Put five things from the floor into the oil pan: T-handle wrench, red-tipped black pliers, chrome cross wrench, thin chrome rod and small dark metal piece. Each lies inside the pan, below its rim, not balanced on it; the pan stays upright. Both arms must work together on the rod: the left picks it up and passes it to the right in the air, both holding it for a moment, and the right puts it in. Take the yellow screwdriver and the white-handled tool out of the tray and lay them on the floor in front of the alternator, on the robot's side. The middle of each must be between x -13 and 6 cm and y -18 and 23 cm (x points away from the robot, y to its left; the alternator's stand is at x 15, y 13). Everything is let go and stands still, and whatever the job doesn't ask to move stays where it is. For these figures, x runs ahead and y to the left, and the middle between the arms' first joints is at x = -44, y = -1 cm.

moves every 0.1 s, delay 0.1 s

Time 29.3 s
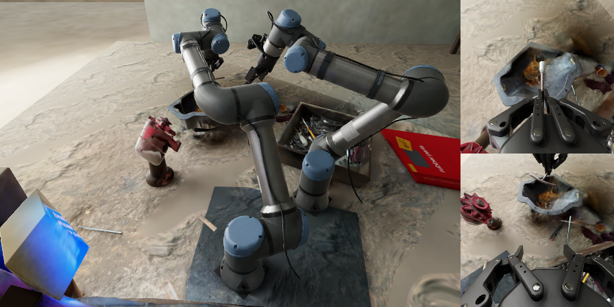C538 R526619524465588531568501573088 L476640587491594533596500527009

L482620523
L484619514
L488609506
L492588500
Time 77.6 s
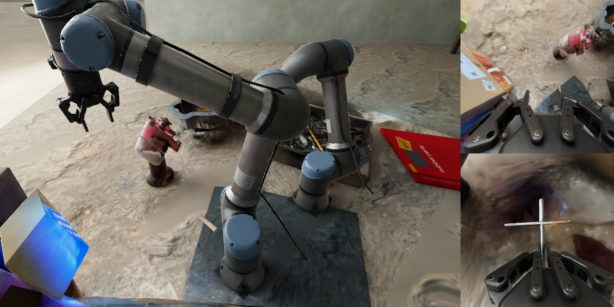C538 R546712606483594531583496556010 L414593405491599514576498565061

R522462547506495496491
R521461546506495496491
R520460546505496496491
R517457543503497497491
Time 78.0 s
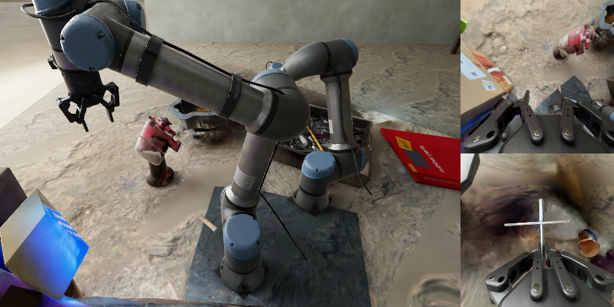C538 R554696624486591538578486561010 L414593405491599514576498565061

R515454542
R510453534500497499491
R505454527500494498491
R498457517500489496491
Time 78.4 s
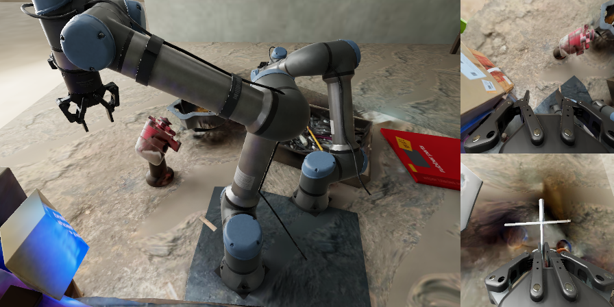C538 R558682636487591538576484563010 L414593405491599514576498565061

R494457511500487495491
R487459503499486495491
R482456498499486495491
R477456492499485495491
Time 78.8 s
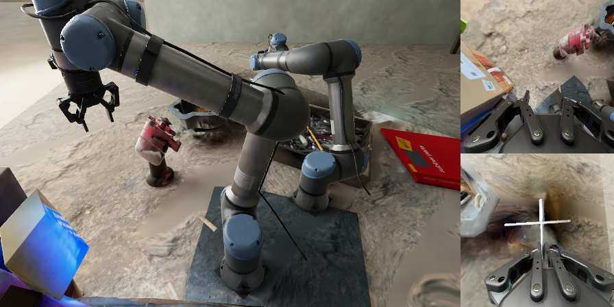C538 R556667639487593535564481574010 L414593405491599514576498565061

R475456488500484495491
R471456483500483495491
R469456481500482495491
R465456477499481494491
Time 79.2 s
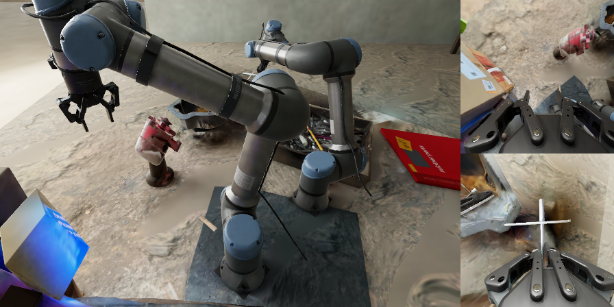C538 R546652635486594531546478586010 L414593405491599514576498565061

R464456475499481494491
R463458474500481494491
R464459474500482495491
R465461474500482495491
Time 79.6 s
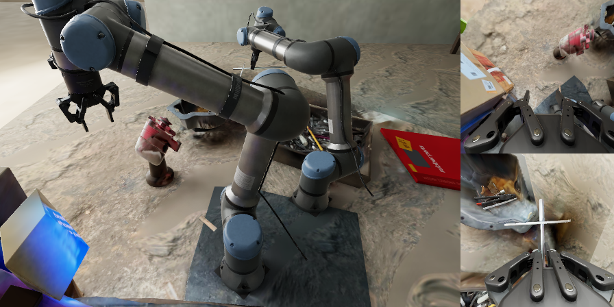C538 R534638626487595527523477594010 L414593405491599514576498565061

R465462474499482495491
R465464474499482495491
R465464475499482496491
R477478484500489498491
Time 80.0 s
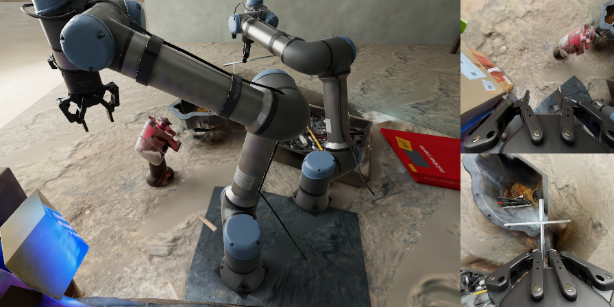C538 R521625616487597522500478597010 L414593405491599514576498565061

R490490494500495499491
hold
hold
hold
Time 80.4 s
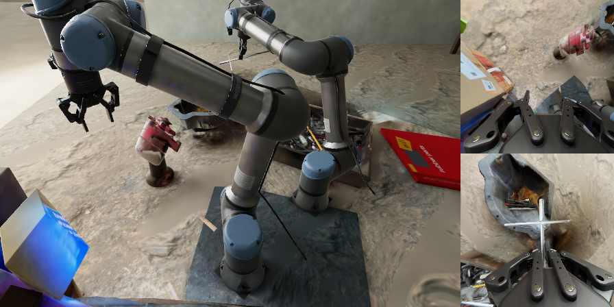C538 R517621613487597521493478597010 L414593405491599514576498565061

hold
R486514501500497500491
R453552501497491501491
R412602496494482501491
R430583495495486501491
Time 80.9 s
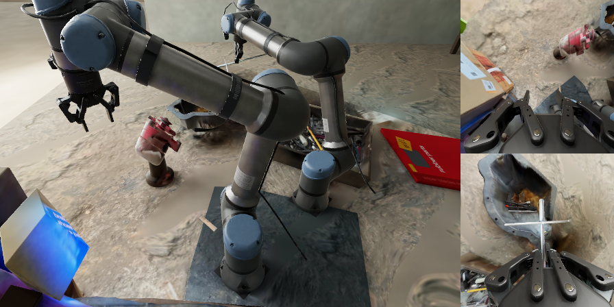C538 R507631614485597519487479597010 L414593405491599514576498565061

R422599483494483501491
R420610471494481501491
R429599472494483500491
R447581471495486500491
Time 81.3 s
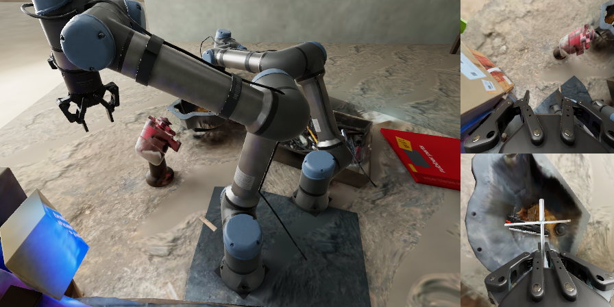C538 R474674605481598505462487592010 L414593405491599514576498565061

R467554478496491500491
R472546480497492501491
R494513494
hold
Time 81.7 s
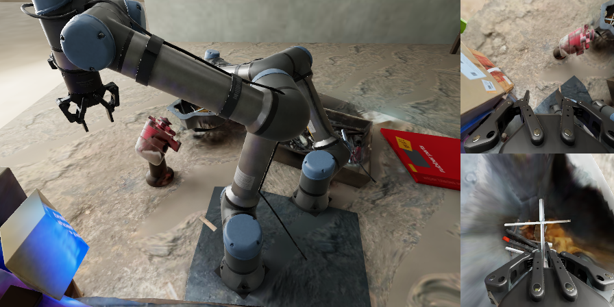C538 R466688600480598501455490589010 L414593405491599514576498565061

hold
hold
R501505500
R501511500
R501516500
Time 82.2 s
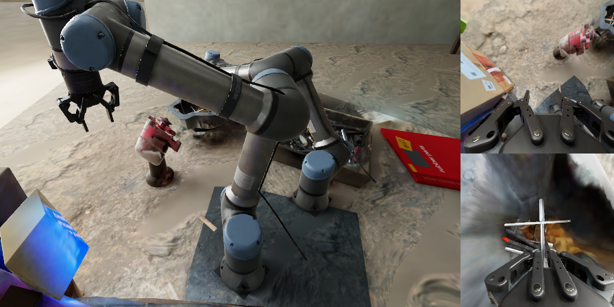C538 R466689600480598501455490589010 L414593405491599514576498565061

R501513500
R500509500
R500506500
R500505500500500499515
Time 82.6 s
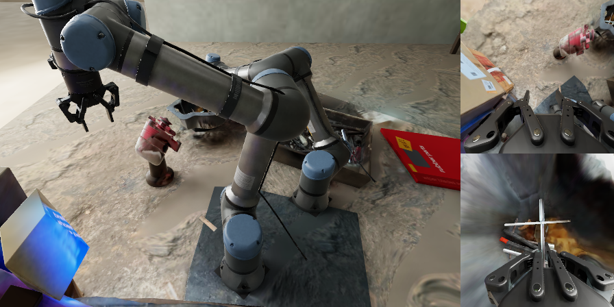C538 R466692600480598501455490589010 L414593405491599514576498565061

R500503500500500499515
R500501500500500499515
R499500500500500500505
R507491497
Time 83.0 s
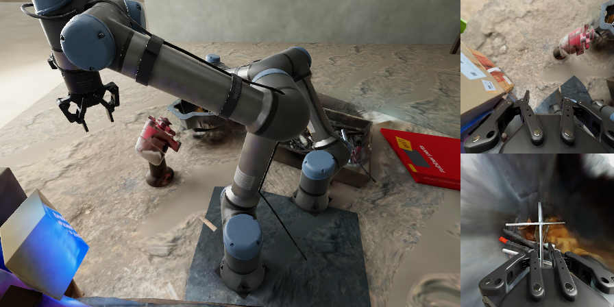C538 R466693600480598501455490589025 L414593405491599514576498565061

R515482495
R528470490
R535465488
R537465485499504500510
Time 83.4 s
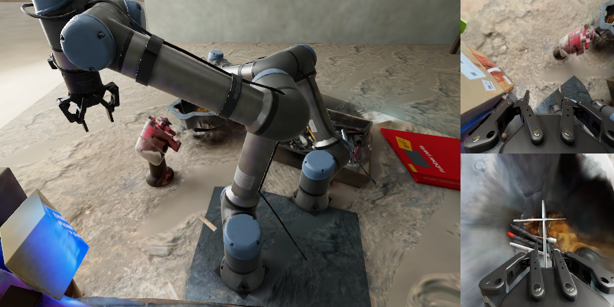C538 R472686598480598501455490589025 L414593405491599514576498565061

R534469486499507500510
R530473487498511499510
R529475488498512499500
R529476488498513499500
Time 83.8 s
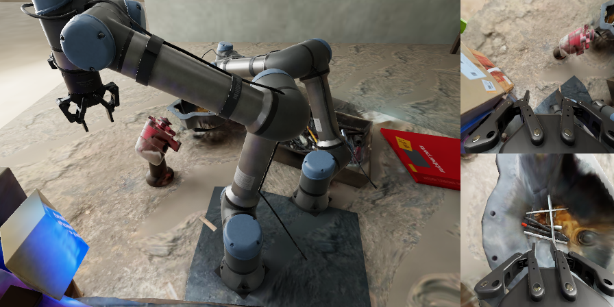C538 R484675593481598501463491592035 L414593405491599514576498565061

R530476487499513499500
R530475486499514498500
R531475486498514498500
R531476486498514499500
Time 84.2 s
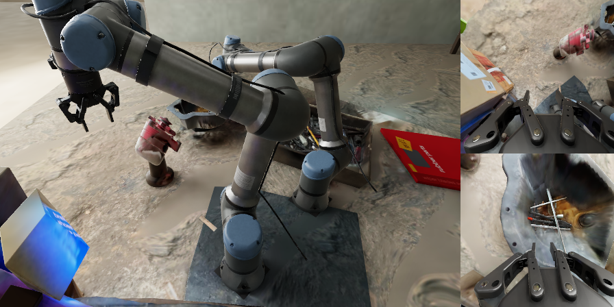C538 R494666588483598503479494597035 L414593405491599514576498565061

R532476486498514499500
R532475485498514499500
R533474485498514499500
R533474485498515499500
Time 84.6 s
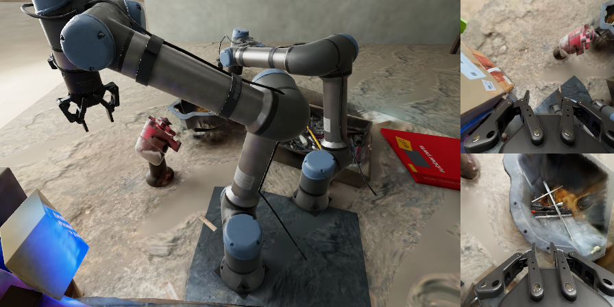C538 R505658583485599503496496600035 L414593405491599514576498565061

R534474484499515499500
R534474484499515498500
R535474483499515499500
R535474484498516499500
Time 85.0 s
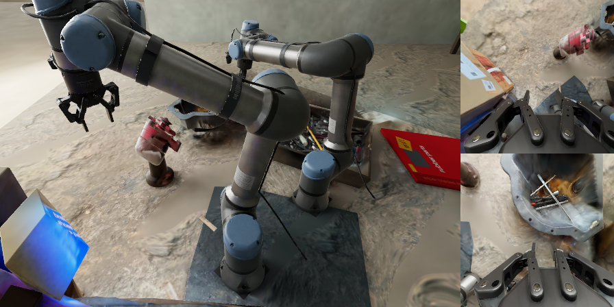C538 R517648577487599504514498599035 L414593405491599514576498565061

R536474483498516499500
R523483489498510499500
R510492495499504499500
hold
